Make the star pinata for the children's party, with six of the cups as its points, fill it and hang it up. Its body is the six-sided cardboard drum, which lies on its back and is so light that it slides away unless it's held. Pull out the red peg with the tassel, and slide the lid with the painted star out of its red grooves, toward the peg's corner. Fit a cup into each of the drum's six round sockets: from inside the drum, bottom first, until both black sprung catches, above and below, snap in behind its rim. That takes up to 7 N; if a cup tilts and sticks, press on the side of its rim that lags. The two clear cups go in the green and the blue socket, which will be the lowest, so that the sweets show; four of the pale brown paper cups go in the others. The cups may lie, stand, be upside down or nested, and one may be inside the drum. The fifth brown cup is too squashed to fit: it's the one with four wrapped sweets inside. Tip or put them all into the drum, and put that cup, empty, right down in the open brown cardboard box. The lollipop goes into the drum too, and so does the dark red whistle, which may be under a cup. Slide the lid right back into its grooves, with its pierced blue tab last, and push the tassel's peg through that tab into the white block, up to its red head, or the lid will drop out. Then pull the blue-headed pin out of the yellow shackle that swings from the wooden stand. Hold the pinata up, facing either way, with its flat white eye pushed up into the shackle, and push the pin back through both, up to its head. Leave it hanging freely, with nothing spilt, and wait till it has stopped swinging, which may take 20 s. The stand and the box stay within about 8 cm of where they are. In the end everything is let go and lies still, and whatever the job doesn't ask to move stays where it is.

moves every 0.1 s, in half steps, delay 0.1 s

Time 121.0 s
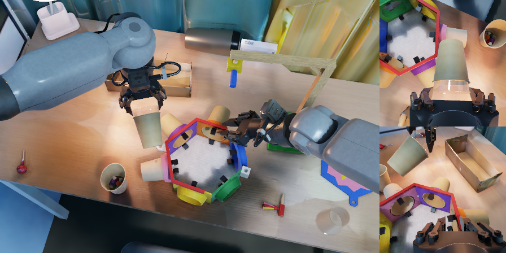C566 R525739356445576536554499584030e611625271 L476728365501600495402500478072e409632313

R439498449496536503500
R437500447496534503500 Le507476503
R438504445496534501500 Le507470505
R434502446496534501500 L495498505
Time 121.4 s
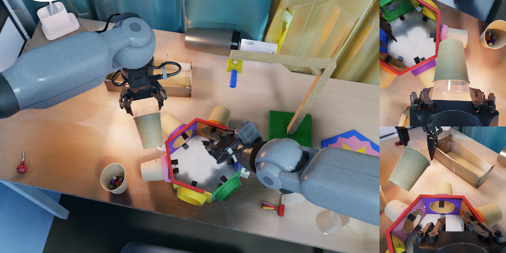C566 R515738348458576550576499565030e611629271 L477728365502600495402501478072e409630313

R430502444496534501500 L496500503
R430502446496534501500
R431502450496530501500e443562540
R439504457496524501500e444556535 Le507480503
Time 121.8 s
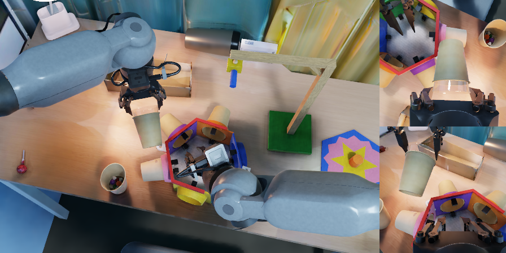C566 R505738340475577558591499541030e604638277 L476728365501600495402500478072e410628313

R448504463496520503500 Le507478503
R467502476498510502500 L496498503
R474502481498508502500
R481502485498512500500
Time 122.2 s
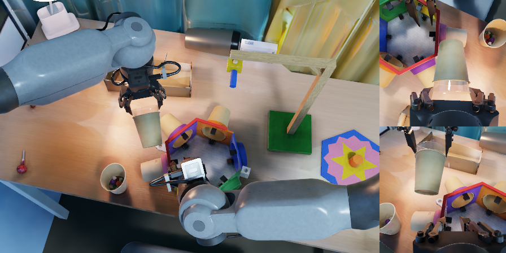C566 R498738334482578560596500529030e595646283 L476728365501600495402500478072e410625313

R477502484498510500500
R479502488500510500500
R484502491500508500500 Le504484501
R484504491498506500500 Le506484501
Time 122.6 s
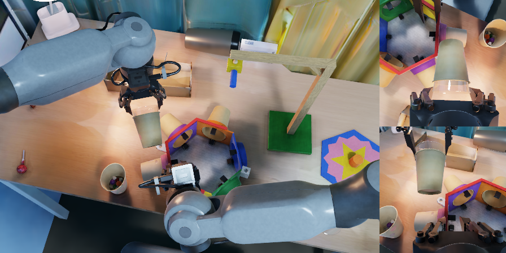C566 R495738332487578561598499522030e590649285 L476728365502600495402500478072e411625313

R490502492498506500500
R490502492498506500500
R488502492500506500500
R491502496e482494512
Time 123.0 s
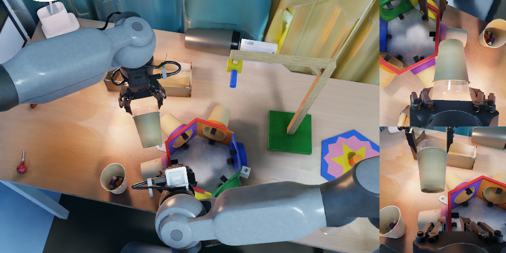C566 R493738331490579561598499518030e586650287 L476728365501600495402500478072e411623314

R493502497e489490508
hold
hold
hold
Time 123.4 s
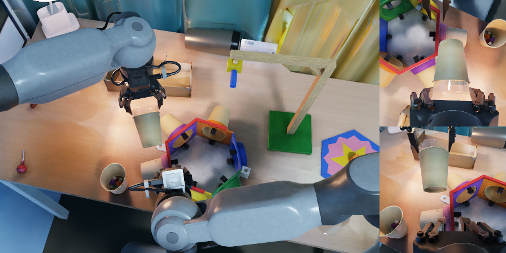C566 R492738330490578561599500517030e584650288 L476728365501600495402500478072e412623314

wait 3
R500514502 L526502487498494498490
R499530506 L554504473493490497490
R501534506 L557506470493494497490
R501534504 L556506473494492499490
R499536504 L559506470492490500490e543498512
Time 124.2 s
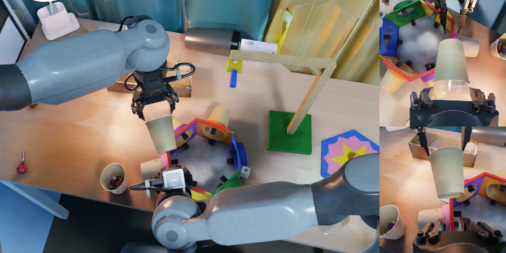C566 R492743332490578561599500517030e583652288 L485729361503600492404501472072e416624315

R501534504 L557506470493494497490e541494510
R500520500498500500470 L550506476493492497490
R500506498500500500470 L556506473493490497490
R500502498500500500481 L556506473494492499490
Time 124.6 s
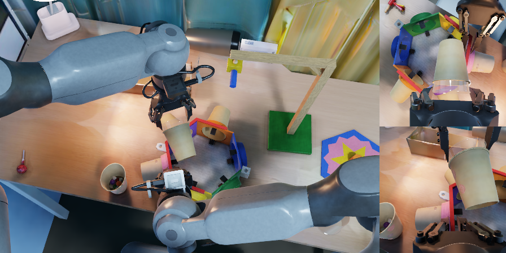C566 R492748332490579561599500517013e583654287 L497730355506599487406501465072e424624317

R500502498500500500493 L555506471494492499490
R500502498500500500493 L561506470493490497490
R500502498500500500493 L555506471491492498490e538502505
L528504484496496499490e523496504
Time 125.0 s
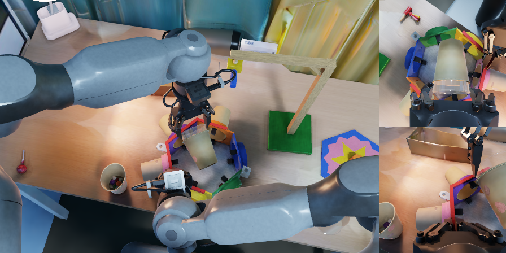C566 R492748332490578561599500517008e583654287 L510731349509598482409500459072e431626319

hold
L496500503
hold
R500494498
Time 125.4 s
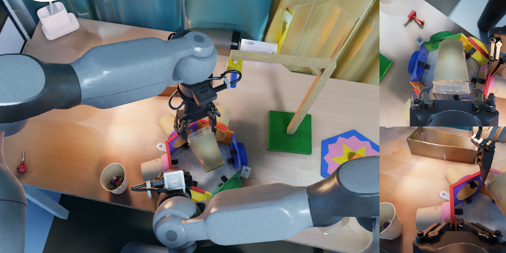C566 R492748332490578561599500516008e583654287 L512731348509598482410500457072e434626319

R500488498
R504488489500488500493
R508490486500476500493
R521494482500470500493
R527494482502466500493e566466471
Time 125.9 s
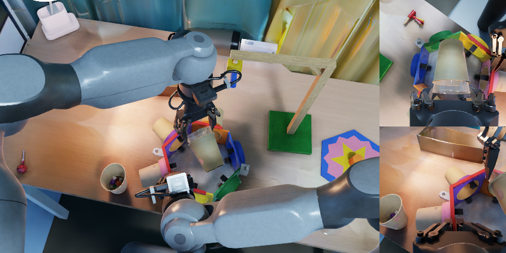C566 R491747329482579559596501528008e588651286 L512731348509598482409500457072e434626319

R533494481502466498493e567464467
R535496481502466498493
R533494483502466500493
R536494487502466498493
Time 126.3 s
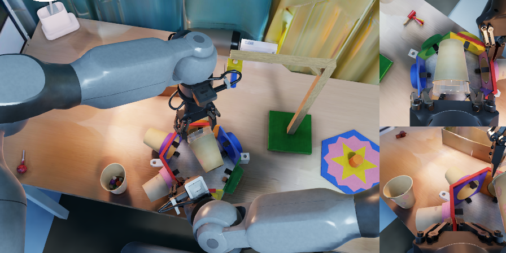C566 R495747323467579552585501553008e599644280 L512731348509598482409500458072e434626319

R539494490502468498493
R537494493502470498493
R528494499502482498493
R525494503502486500493 Le504490499
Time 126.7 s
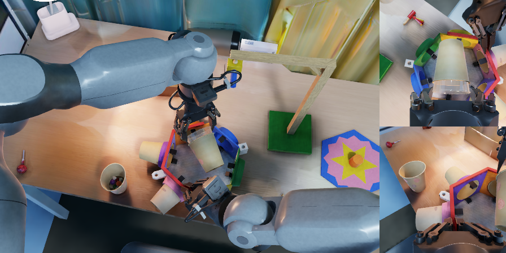C566 R500747319456579542570501571008e608635274 L512731348509598482409500458072e434625319

R518494500502482500493 Le504490499
R523498504502486498493
R520496506502488500493
R513494506502492500493
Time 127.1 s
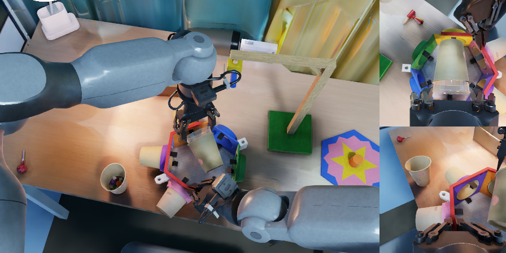C566 R503747318451579537561501579008e611632272 L511731348509598482409500458072e434624319

R514498508502496498493
R509500502502492500493
R507504505
R508504509
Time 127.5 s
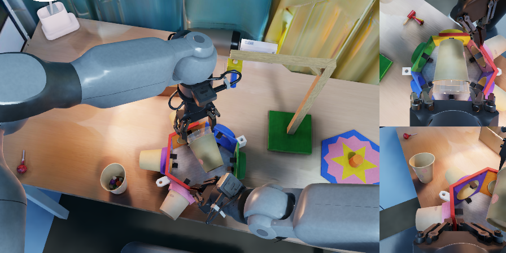C566 R504747317449579535557500582008e612630271 L511731348509598482409500458072e434624319

R503502506
hold
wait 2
L500528500
L502558500
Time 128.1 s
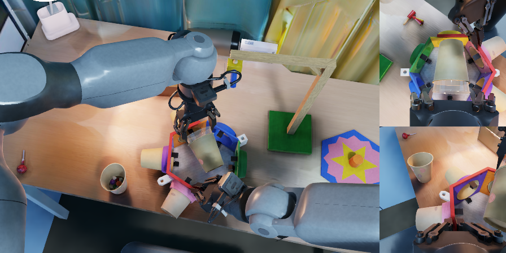C566 R505748318449579535557500582008e612630270 L512732348509598482409501458072e435625319

L497576496
L496574499
L496566503
L496560501
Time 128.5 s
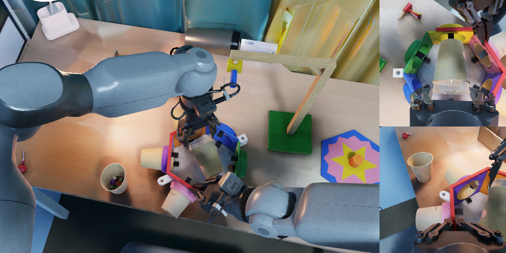C566 R505748318449579535557500582008e612630270 L512745347509598482409501458072e438632319

L496556501
L496554501e507546495
L504538487494498499490e501544494
L513522471487496494490
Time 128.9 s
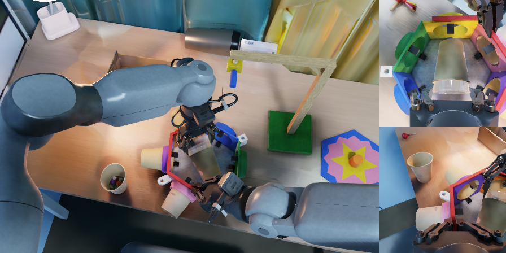C566 R505748318449579535557500582008e612630270 L512756347509598481409500458072e440639319

L517514470486498492490
L514516469484500493490
L514516467482500493490
L512518469482498493490
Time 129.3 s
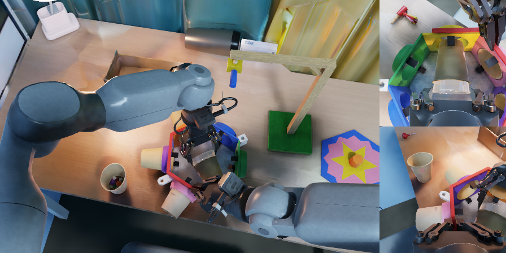C566 R505748318449579535557500582008e612630270 L516759340514595471409500458072e441645318

L512514469489498494490
L514508469493498497490
L518502466e491518496
L517502464e489518496
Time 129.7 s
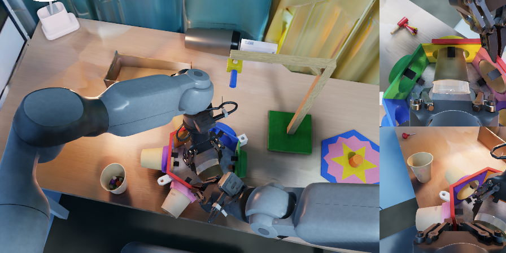C566 R505748318449579535557500582008e612630270 L518761334517592464410500457072e441648317

L517502462
L514500467
L511500471
L509500474
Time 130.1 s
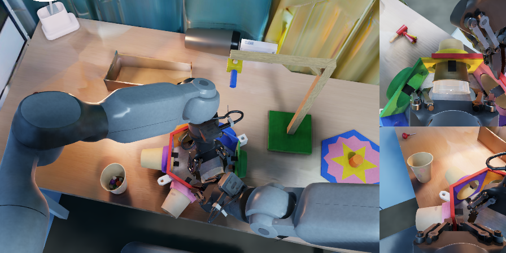C566 R505748318449579535557500582008e612630270 L521761328517592464410500457072e440650317

L510502478
L510502480
L505502485
L505502485e493516495
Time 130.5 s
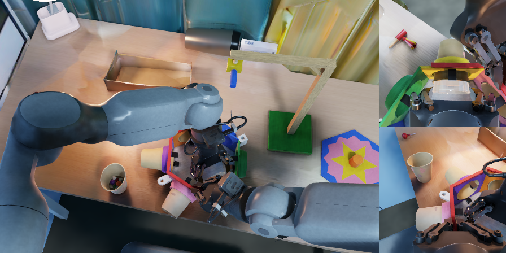C566 R505748318449579535557500582008e612630270 L523761325517592464410500457072e440651316

L505502485e493518495
L507500482
L507500484
L505502485
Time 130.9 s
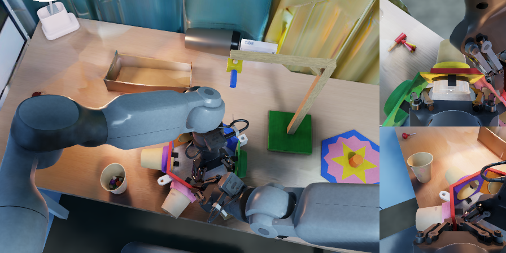C566 R505748318449579535557500582008e612630270 L524761323517592464410500457072e439652316

L505502485
L506502487
L503500493
L503500493
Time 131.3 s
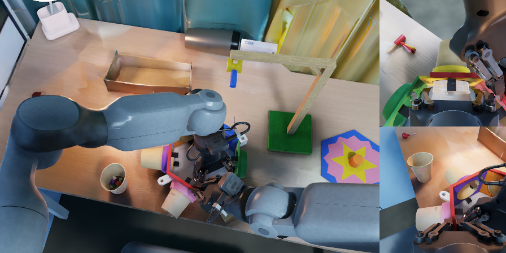C566 R505748318449579535557500582008e612630270 L524761321517592464410500457072e439652316

L503500493
L503500493
L503500493
L503500493
L503500493
L503500495
L503500495
L503500495
L503500495
L503500495
L503500495
L503500495
L503500495
L503500495
L503500495
L499500504
L496500511
L491500518
L489500525
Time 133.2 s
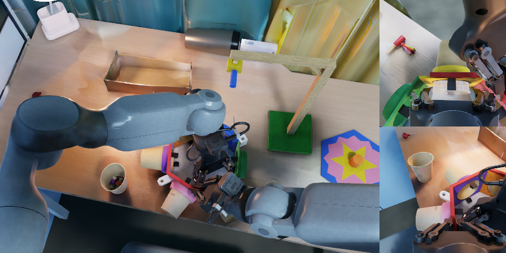C566 R505748318449579535557500582008e612630270 L524761321518591463409500457072e439653316

L484500534
L479500541
L475502550
L470502557
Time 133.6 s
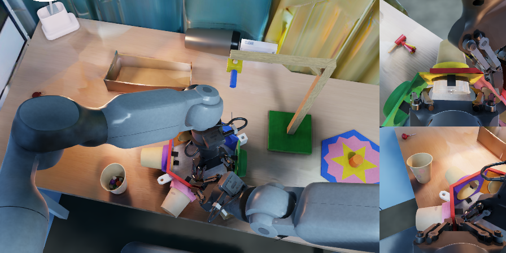C566 R505747319449578536557499582008e612630270 L524760323518590461409501459072e439653316

R500504492 L464504568505496505490
R499506486 L457504574507496507490
R501508484 L454500576514494508490e490494502
R498502492 L467494559516496507490
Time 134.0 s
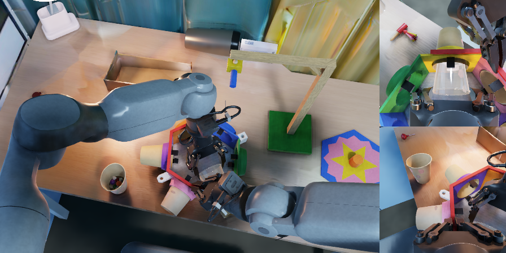C566 R505747319449578536557499582008e612630271 L519761333517592464409501458072e440652316

R499496494 L475488552518498509490
R499492494 L475484552520500510490
R492492502500510500493 L478488533512484508490
R484492511500520500493 L485492515505468503490
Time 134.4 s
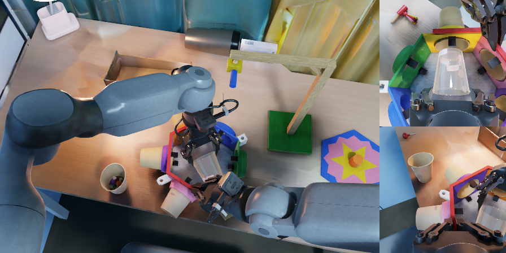C566 R505747318450579536558500581008e611630271 L515758341513596474410501455072e437649317

R469494510500526502493 L487494509502462502490
R465496511500528502493 L493494503500466502490
R470496502500518502493 L493496503500480500490
R474494503500514502493 L493498505500482500490
